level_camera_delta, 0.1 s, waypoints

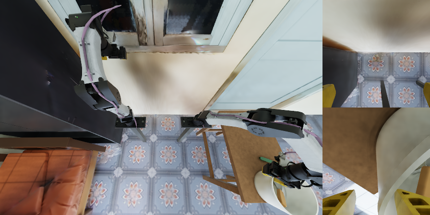R 582 648 -74, 0 98 -22, 79 -13 -59, 41. L -257 400 514, -1 88 47, 100 -1 3, 94. Camera 770, 1 89 45, 100 -1 0

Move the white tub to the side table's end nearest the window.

R500519494500502501499 L500500500
